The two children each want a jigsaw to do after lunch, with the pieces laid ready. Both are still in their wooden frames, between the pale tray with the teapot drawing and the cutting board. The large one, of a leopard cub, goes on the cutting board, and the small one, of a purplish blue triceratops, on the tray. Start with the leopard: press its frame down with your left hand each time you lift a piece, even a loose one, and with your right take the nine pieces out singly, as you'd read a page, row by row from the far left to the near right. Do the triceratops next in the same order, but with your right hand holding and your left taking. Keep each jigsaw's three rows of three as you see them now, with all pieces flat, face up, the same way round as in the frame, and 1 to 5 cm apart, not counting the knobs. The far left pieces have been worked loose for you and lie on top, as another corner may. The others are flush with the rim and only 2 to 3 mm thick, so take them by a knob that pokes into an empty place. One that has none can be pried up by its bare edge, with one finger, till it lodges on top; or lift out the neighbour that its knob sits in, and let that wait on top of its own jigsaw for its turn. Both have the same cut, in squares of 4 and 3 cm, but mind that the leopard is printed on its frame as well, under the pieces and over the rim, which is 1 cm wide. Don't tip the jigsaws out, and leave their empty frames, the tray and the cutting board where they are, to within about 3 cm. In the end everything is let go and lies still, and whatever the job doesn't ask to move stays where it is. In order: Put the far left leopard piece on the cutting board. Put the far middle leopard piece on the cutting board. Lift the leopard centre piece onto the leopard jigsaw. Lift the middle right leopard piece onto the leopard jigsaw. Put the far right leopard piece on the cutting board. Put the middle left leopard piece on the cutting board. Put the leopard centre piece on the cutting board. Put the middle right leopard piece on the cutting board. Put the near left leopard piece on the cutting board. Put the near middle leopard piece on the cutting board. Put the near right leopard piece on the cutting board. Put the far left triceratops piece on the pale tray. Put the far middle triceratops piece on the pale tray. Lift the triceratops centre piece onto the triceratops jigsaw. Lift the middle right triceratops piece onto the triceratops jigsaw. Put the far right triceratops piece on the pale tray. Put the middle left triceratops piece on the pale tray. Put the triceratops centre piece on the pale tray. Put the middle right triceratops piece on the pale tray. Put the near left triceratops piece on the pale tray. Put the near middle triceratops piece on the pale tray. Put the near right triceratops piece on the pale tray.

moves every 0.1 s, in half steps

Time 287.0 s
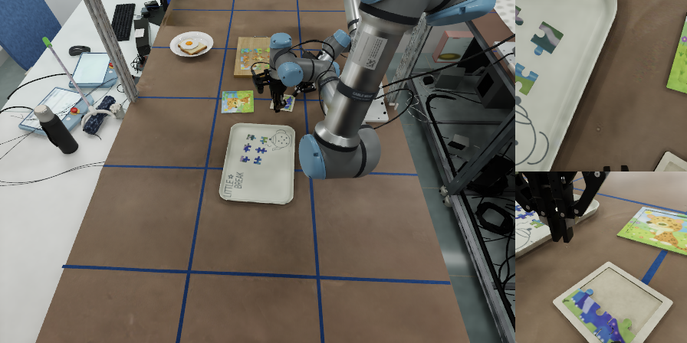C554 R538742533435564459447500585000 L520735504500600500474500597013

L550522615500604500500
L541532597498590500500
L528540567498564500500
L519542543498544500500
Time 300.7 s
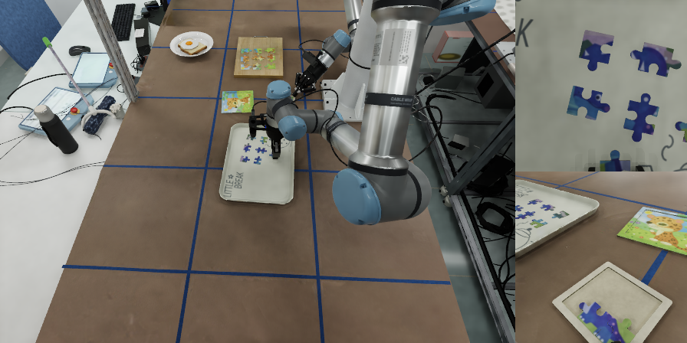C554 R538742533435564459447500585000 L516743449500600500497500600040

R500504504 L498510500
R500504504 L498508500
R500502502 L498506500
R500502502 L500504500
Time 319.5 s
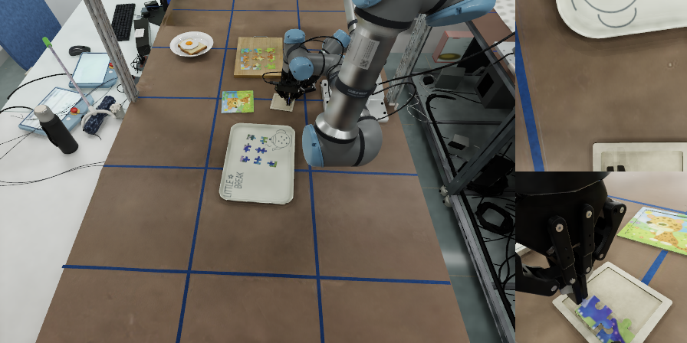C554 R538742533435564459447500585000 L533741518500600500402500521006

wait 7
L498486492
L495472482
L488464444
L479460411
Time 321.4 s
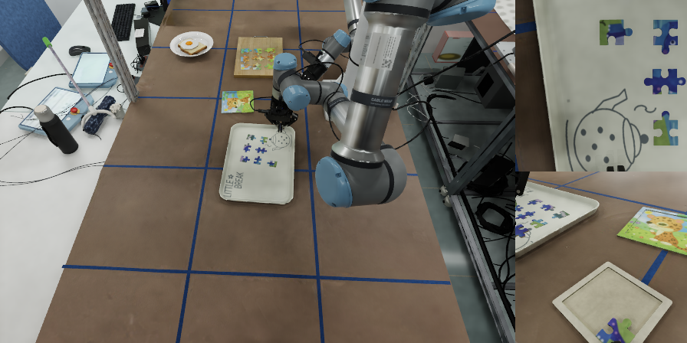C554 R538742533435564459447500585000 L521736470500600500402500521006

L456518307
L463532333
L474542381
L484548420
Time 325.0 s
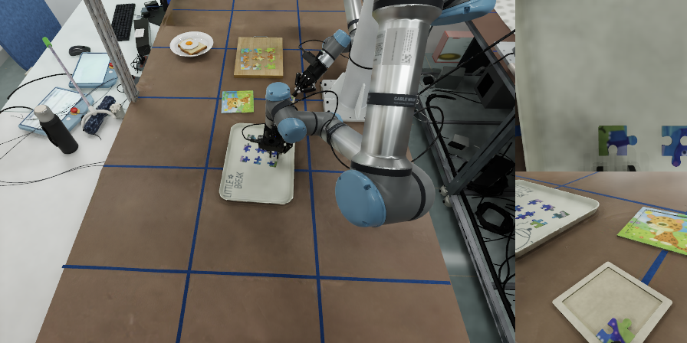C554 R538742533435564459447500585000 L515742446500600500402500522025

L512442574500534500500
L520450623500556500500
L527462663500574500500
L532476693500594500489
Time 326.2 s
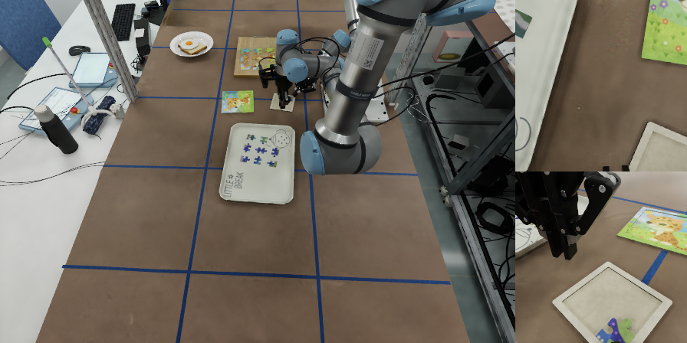C554 R538742533435564459447500585000 L525735511500600500485500599014

L534520689500590500500
L526534641500566500500
L519546599500548500500
L514540562500528500500
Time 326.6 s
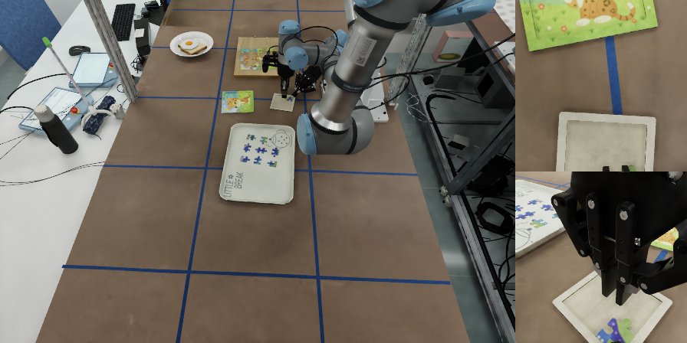C554 R538742533435564459447500585000 L528739529500600500516500599014

L509528536500516500500
L507518520500508500500
L504508510
L504504506
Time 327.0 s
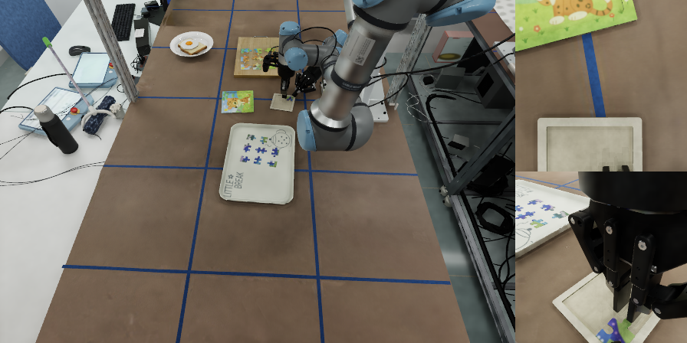C554 R538742533435564459447500585000 L529741532500600500521500598014

L504502504
L504500504
hold
hold
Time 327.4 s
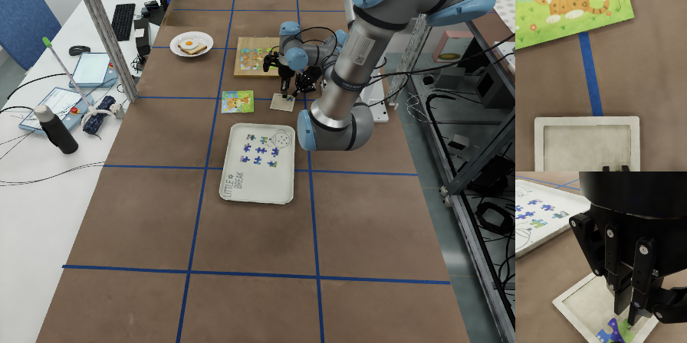C554 R538742533435564459447500585000 L529742533500600500521500598014

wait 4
L496506500
L494512502
L494516502
L496516502
L496514500
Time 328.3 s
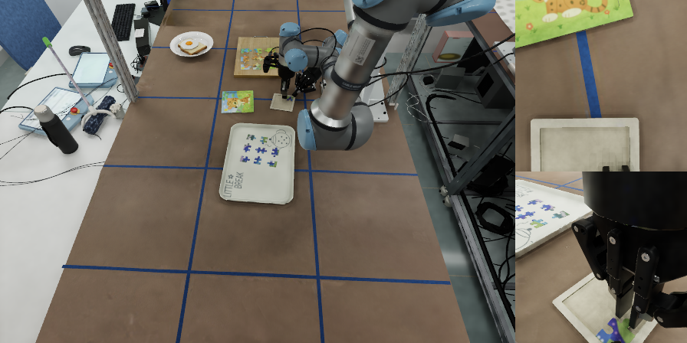C554 R538742533435564459447500585000 L529743533500600500521500598014

L498510500
L498506500
L498504500
hold
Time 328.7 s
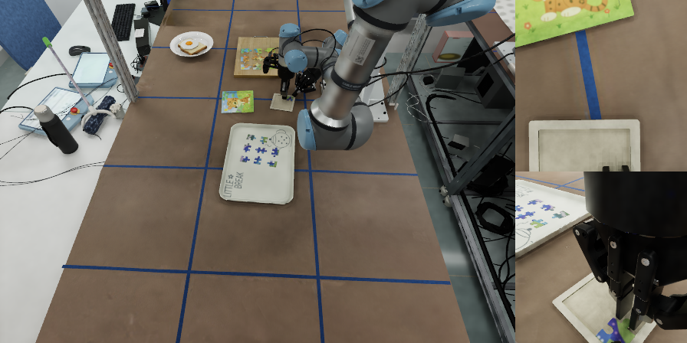C554 R538742533435564459447500585000 L529744533500600500521500598014

hold
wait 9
L500500500500500500485
L500500500500500500485
L500500500500500500485
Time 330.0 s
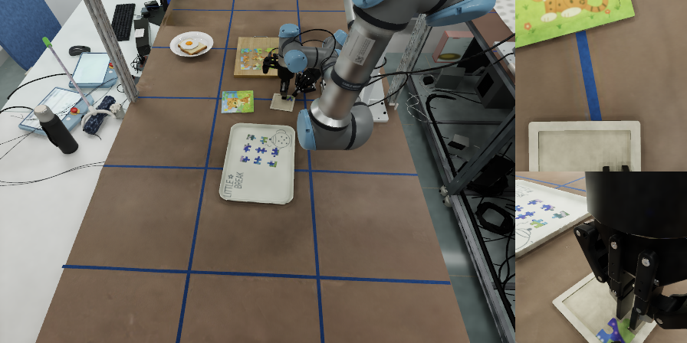C554 R538742533435564459447500585000 L529744533500600500521500598010

hold
L500500500500500500493
L500500500500500500493
L500500500500500500493
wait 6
L496498498
L492496496
L488492492
L484488489
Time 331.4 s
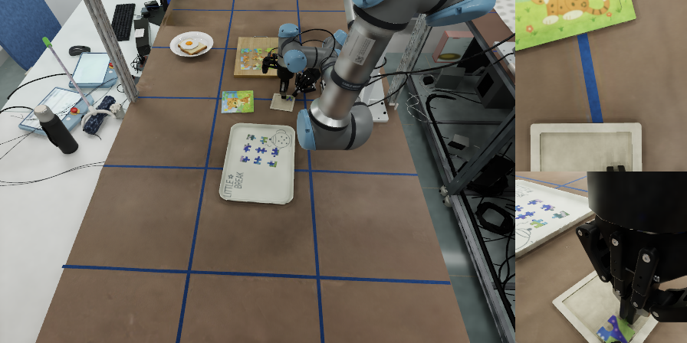C554 R538742533435564459447500585000 L528744533500600500521500598007

L484482489
L486478488
L490482490
L494486494
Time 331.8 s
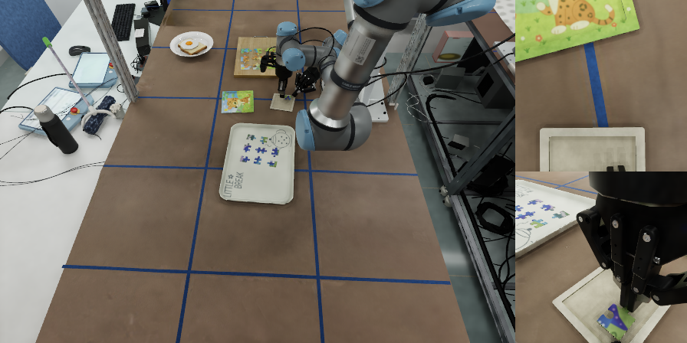C554 R538742533435564459447500585000 L526741532500600500521500598007

L498492496
L500496496
hold
hold
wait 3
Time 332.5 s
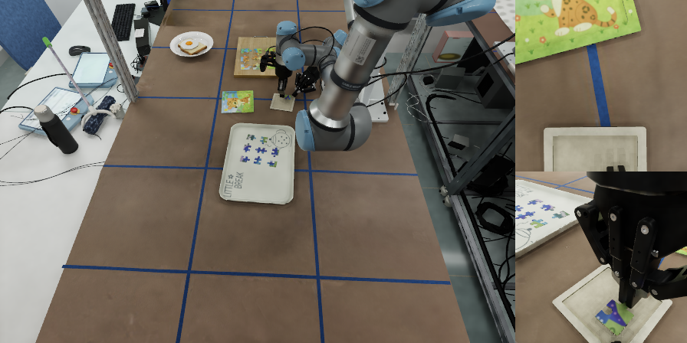C554 R538742533435564459447500585000 L526741531500600500521500598007

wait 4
L498484492
L495468482
L488462440
L481462403
L471472353
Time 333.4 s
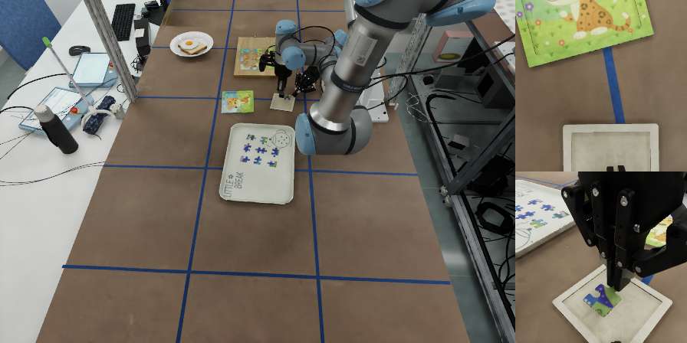C554 R538742533435564459447500585000 L525737525500600500521500598007

L464482315
L459488289
L457492273
R500484502 L457496269
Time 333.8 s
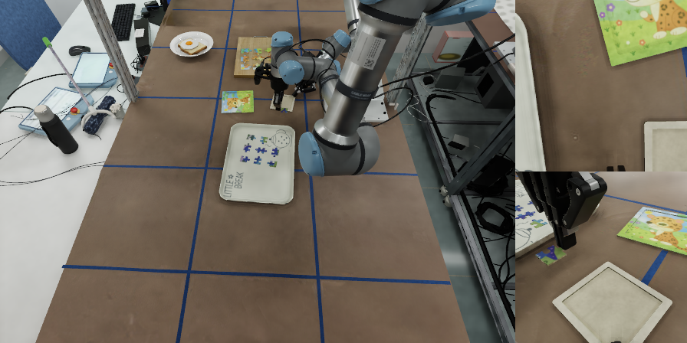C554 R538742533435564459447500585000 L520735501500600499521500598007

R500464502 L457500267
R498422510500500500540 L462516293
R499382516500500500540 L466532319
R496362552500500500540 L476544371
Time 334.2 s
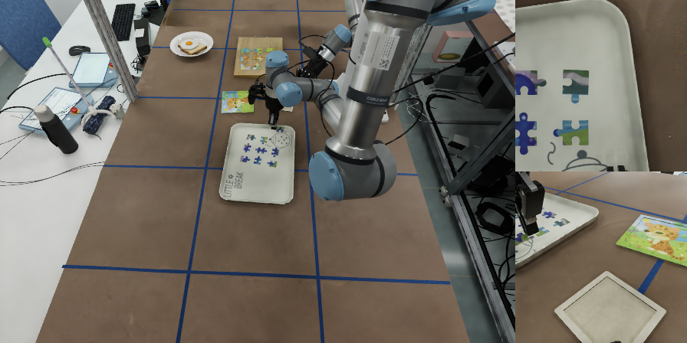C554 R538735534436565459446500584004 L515737476500600500521500598007

R493354584500500500540 L485550414
R489384604500500500531 L490542450
R488414614500500500516 L495534474
R491448588 L498522486
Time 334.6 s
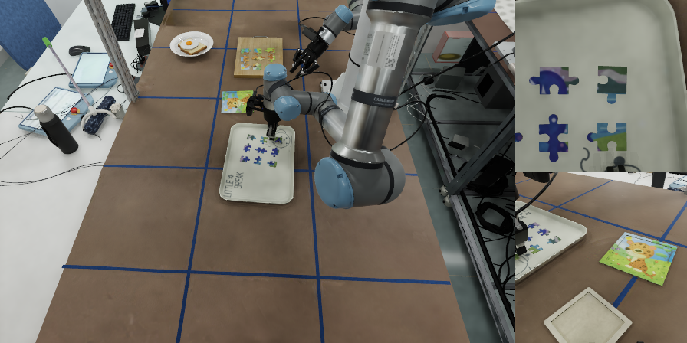C554 R537720545436565459446500584040 L514742468500600500521500598007

R494470560 L498514494
R495484534 L500508496500498500519
R497490518 L500506498500498500519
R498494508 L500504500500498500519
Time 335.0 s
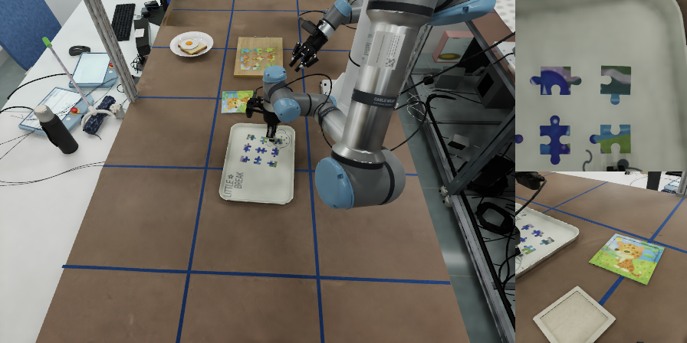C554 R537718550436565459446500584040 L513743467500600500521500598013

R498496504 L500504500500500500519
L500502500500500500507
hold
hold
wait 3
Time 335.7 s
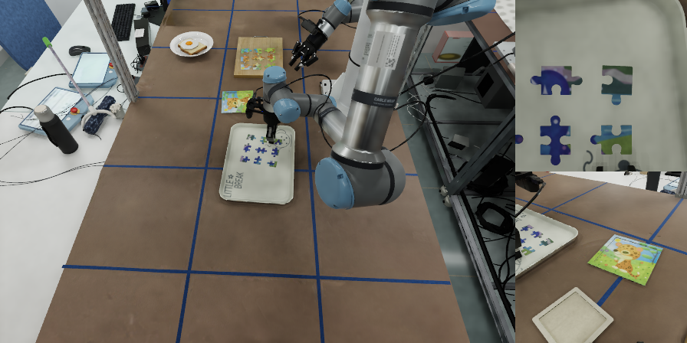C554 R536717551436565459446500584040 L513743467500600500521500598025

hold
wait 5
L500482500
L500466500
L502430494
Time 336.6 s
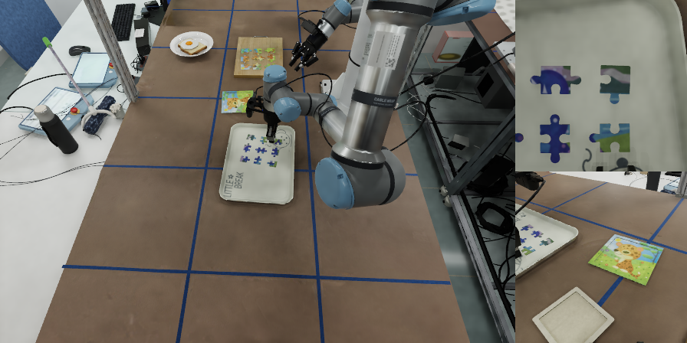C554 R536718551436565459446500584040 L514742467500600500521500598025

L504400486
L513372454
L520354423
L532364381
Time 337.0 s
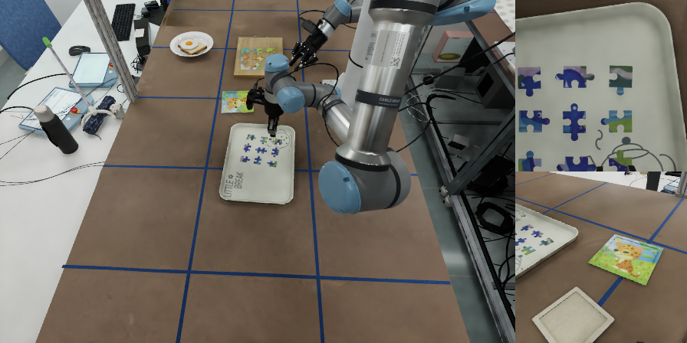C554 R536718551436565459446500584040 L515728463500600500521500598025

L543378349
L549408332
L551432326
L545454345
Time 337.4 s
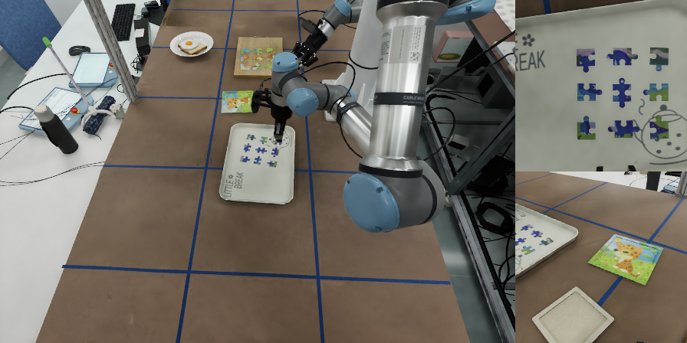C554 R536718551436565459446500584040 L520716444500600500521500598025

L540470365
L529482405
L518490439
L509494466
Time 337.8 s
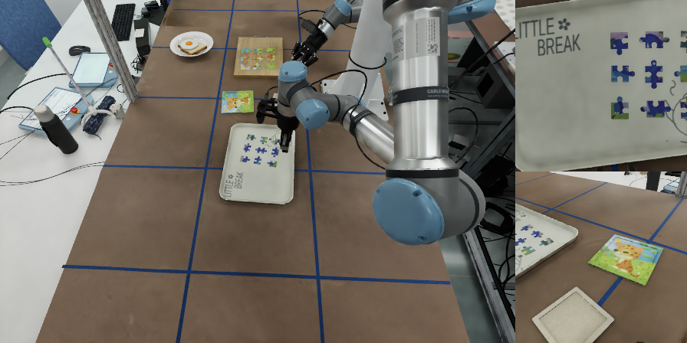C554 R536718551436565459446500584040 L524714431500600500521500598025

L503496484
L502498492
hold
hold
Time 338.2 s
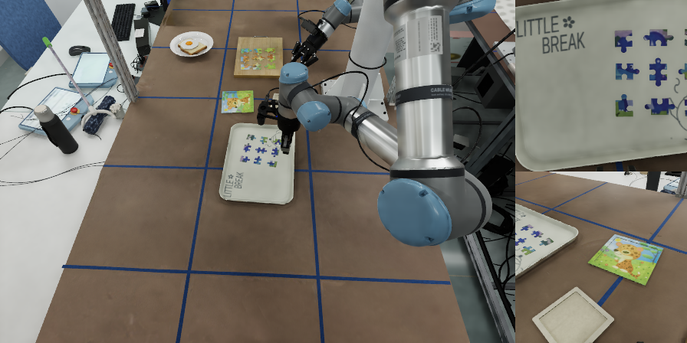C554 R536718551436565459446500584040 L524714429500600500521500598025

hold
hold
hold
hold
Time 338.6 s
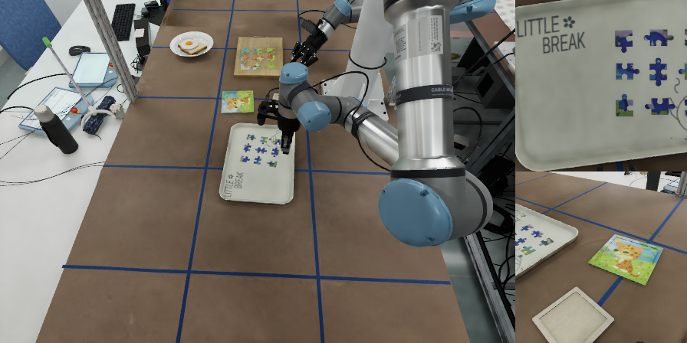C554 R536718551436565459446500584040 L524713429500600500521500598025

hold
hold
hold
hold
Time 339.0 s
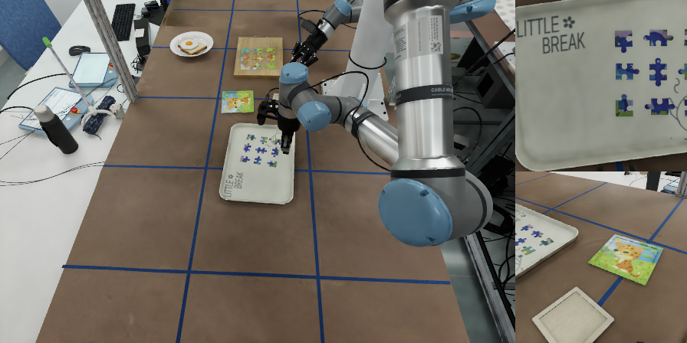C554 R536718551436565459446500584040 L524713429500600500521500598025

hold
hold
hold
hold
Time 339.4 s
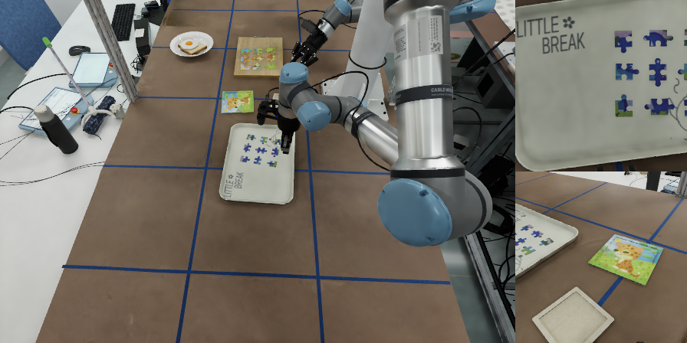C554 R536718551436565459446500584040 L524713429500600500521500598025

done
